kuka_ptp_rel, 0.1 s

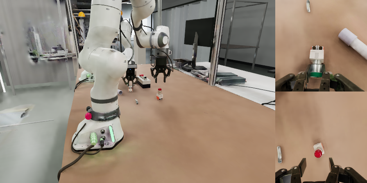R joints 26 12 15 -126 -3 137 -40, 412 -166 132, 0 0 -100, 99 -11 0, 56. L joints 11 42 -49 -150 21 189 58, 264 90 21, -15 -57 -81, -97 26 -1, 28. Camera -50 -1213 454, 26 91 -33, 96 -28 -1

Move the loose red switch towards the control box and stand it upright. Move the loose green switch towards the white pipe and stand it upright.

R: GRIP(55.8)
L: PTP_REL {A1 0.15, A2 0.05, A3 -0.10, A4 -0.01, A5 0.05, A6 -0.13, A7 0.03}
L: GRIP(0.1)
